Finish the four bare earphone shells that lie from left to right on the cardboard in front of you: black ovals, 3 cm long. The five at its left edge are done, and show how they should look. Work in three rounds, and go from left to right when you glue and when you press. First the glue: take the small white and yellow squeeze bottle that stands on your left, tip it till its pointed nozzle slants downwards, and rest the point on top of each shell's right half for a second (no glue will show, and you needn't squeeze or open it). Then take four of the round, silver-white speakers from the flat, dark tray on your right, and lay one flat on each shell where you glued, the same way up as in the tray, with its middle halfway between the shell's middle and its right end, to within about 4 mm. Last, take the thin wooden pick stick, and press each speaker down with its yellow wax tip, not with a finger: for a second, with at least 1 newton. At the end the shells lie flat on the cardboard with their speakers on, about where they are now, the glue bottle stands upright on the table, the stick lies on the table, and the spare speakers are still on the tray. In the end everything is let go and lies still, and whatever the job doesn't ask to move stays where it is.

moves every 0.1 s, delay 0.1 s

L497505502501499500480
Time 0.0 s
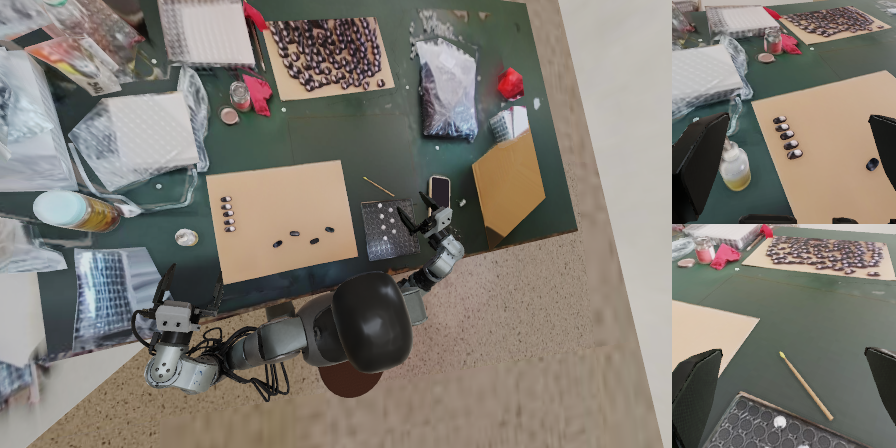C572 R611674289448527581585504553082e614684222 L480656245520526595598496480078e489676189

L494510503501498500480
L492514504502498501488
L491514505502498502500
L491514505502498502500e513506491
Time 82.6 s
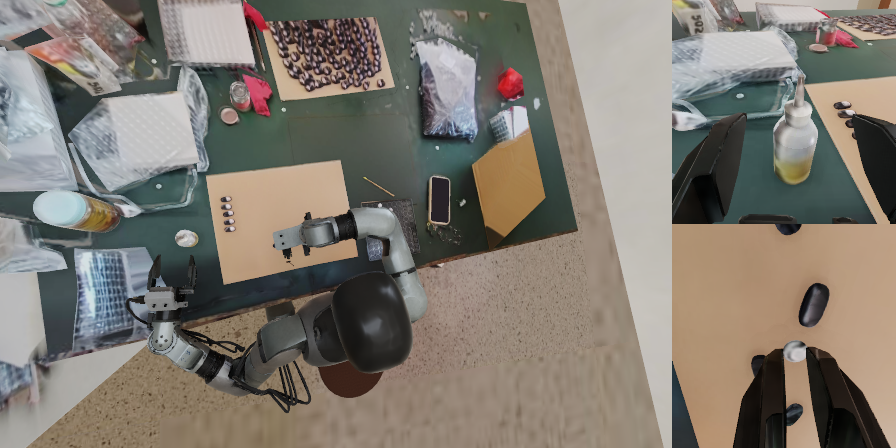C572 R537703262502600498476502597012e570641267 L463682251503514599600498497061e500678179

R474497496e476484486
R478498496500499501500e480483487
R488499496
R492504494
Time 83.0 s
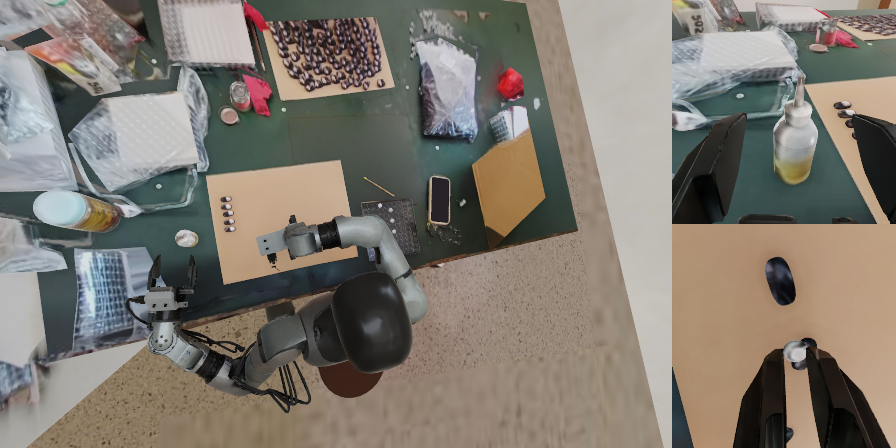C572 R530703261501600500474500597012e562638263 L463682251503514599600498497061e500678179

R493504496
R491505496
R492504497
R493504499
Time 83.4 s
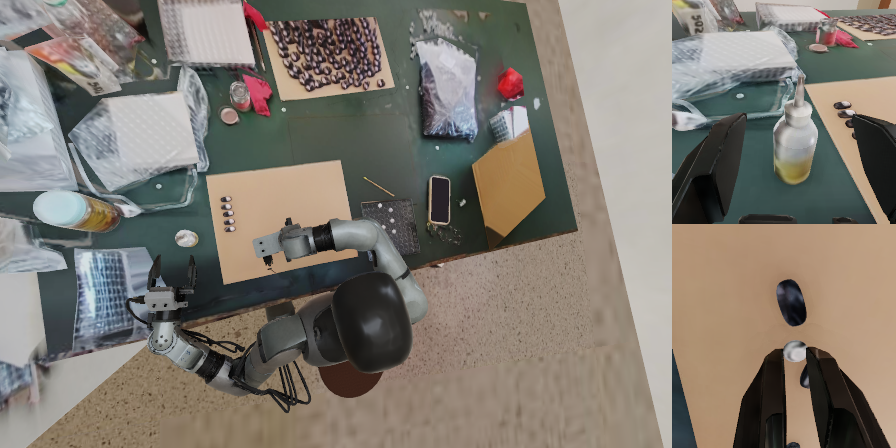C572 R528705260502600499475502597012e560639261 L463682251503514599600498497061e500678179

R493504500
R493504499501499500500e492497493
R494502500e494495494
R497500499
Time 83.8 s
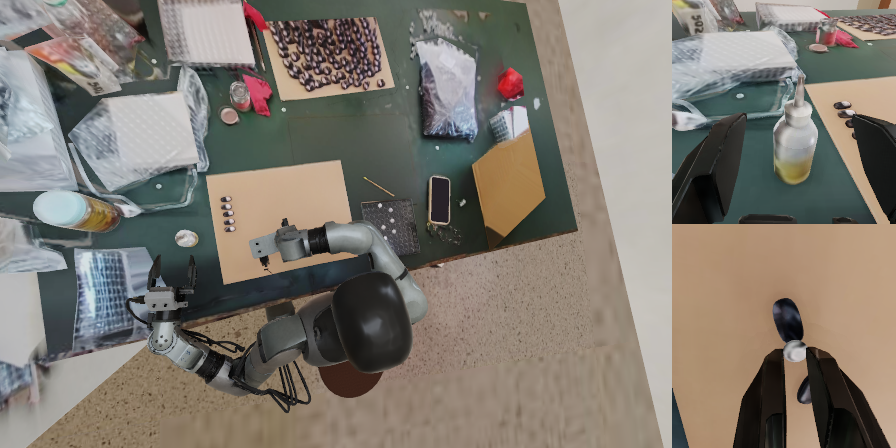C572 R526707260501600501473500596012e558639260 L463682251503514599600498497061e500678179

R499499498
R499498498
R499498499
R499498499
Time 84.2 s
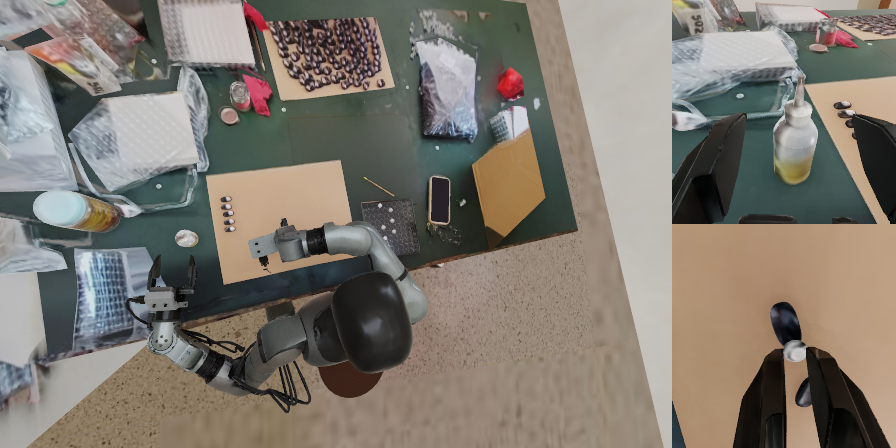C572 R526707260502600500474500596012e558639259 L463682251503514599600498497061e500678179

R499498499
R499498499
R499498499
R499498499
R499498499
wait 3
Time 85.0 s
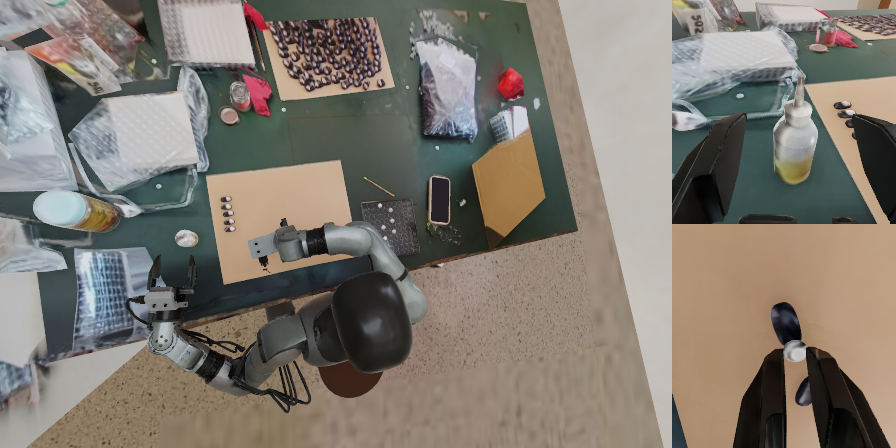C572 R525707260502600500474500596012e558638259 L463682251503514599600498497061e500678179

hold
R499503499
R499506498
R500505498
R500504499
R500504499
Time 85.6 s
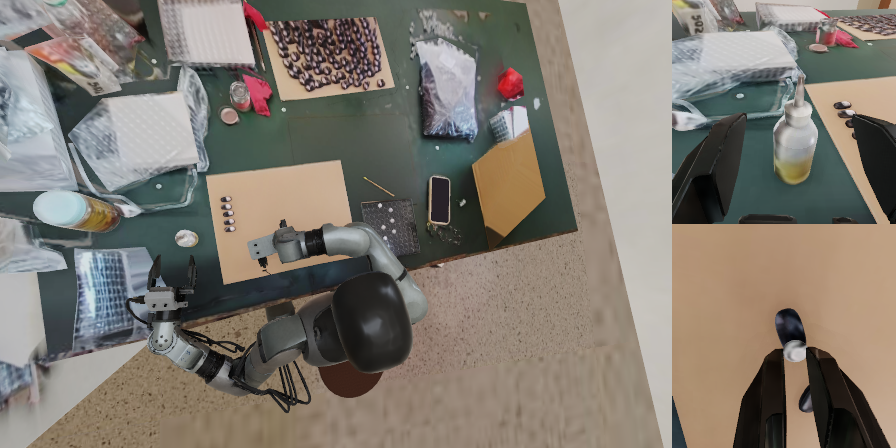C572 R525708259502600500474500596012e557639259 L463682251503514599600498497061e500678179

R500503499
R501502500
hold
hold
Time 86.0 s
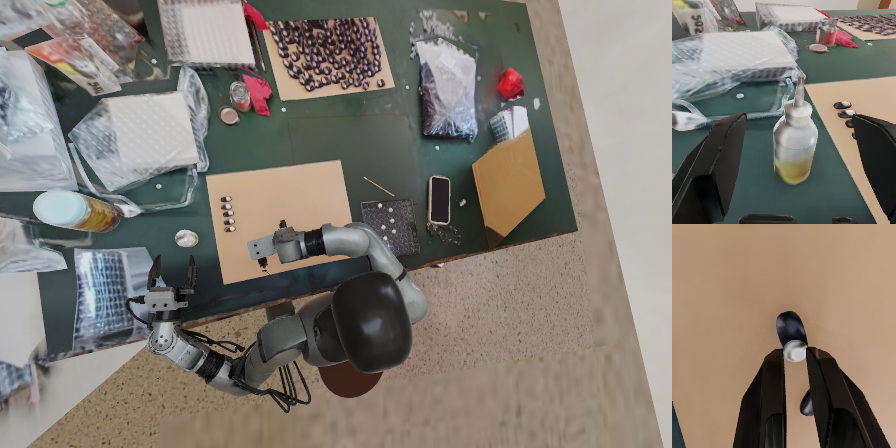C572 R525709259502600500474500596012e557640258 L463682251503514599600498497061e500678179

hold
R501501500499500500516
R500501500499500500516
R500500500500500500511
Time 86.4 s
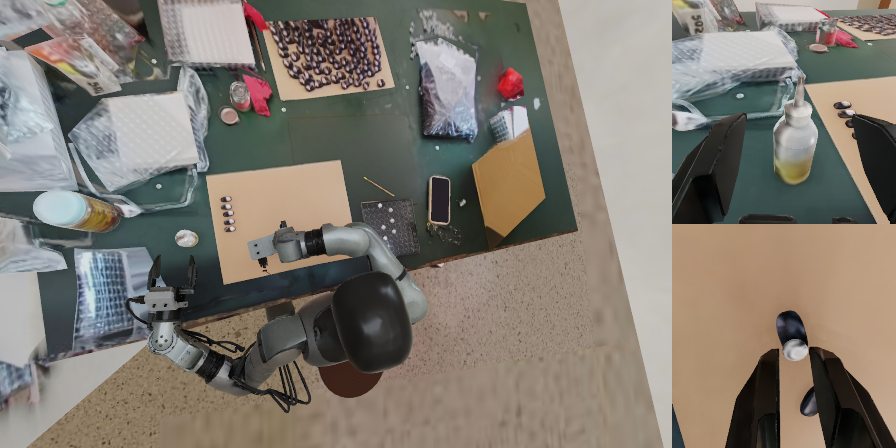C572 R525709259501600499474501596026e557640259 L463682251503514599600498497061e500678179

hold
hold
hold
hold
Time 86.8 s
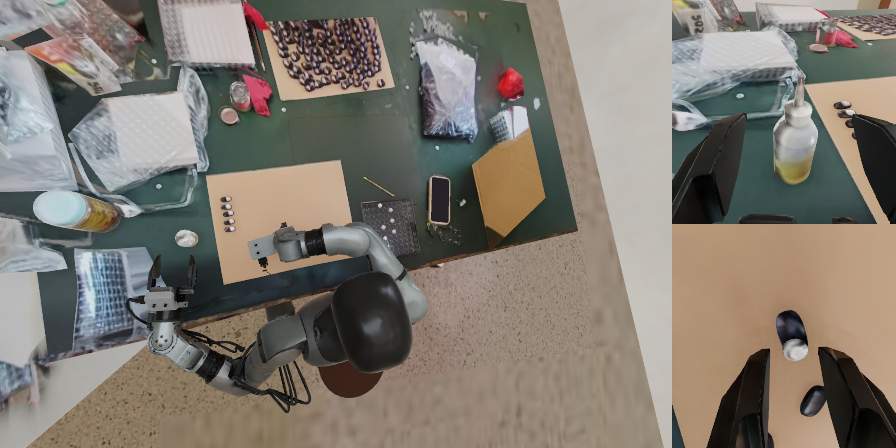C572 R525709259502600500474501596027e558639259 L463682251503514599600498497061e500678179

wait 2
R501490500
R503481500
R517483503
R531491504499501500500
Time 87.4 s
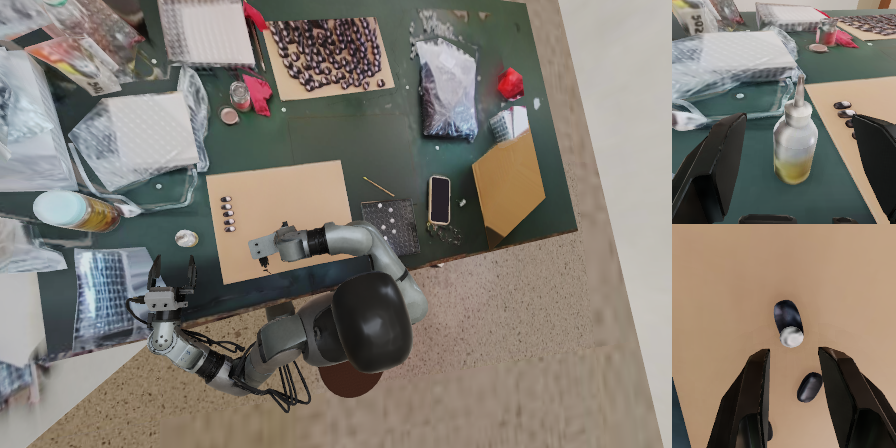C572 R527704260501600501474500597027e561637261 L463682251503514599600498497061e500678179

R540496505
R540498503499500500500
R539499504
R540500504e536492511
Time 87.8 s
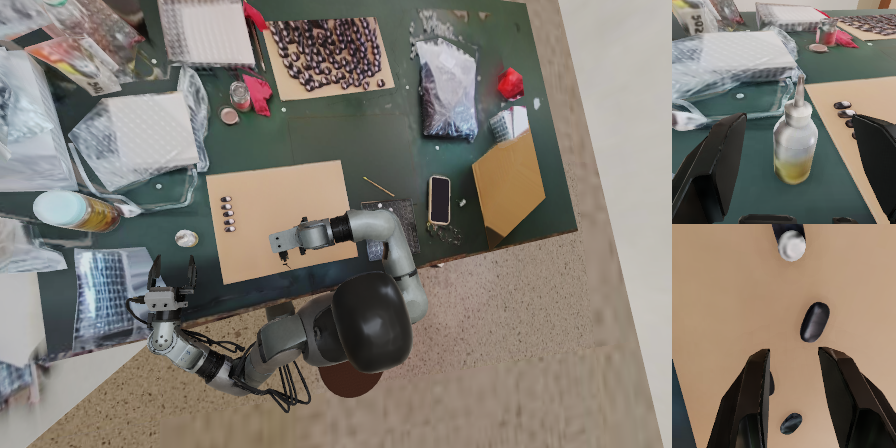C572 R542704264501600500477500597027e572636267 L463682251503514599600498497061e500678179

R526499501499499500500e523492506
R528501501
R531501502499500499500
R541501507
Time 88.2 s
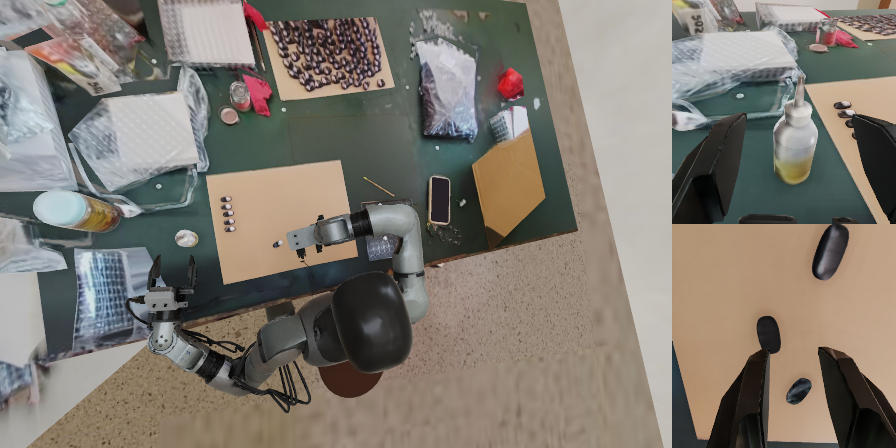C572 R553703265501600499479502598027e583634270 L463682251503514599600498497061e500678179

R527501504
R527501505501499500500
R531501506
R541501509500501500500
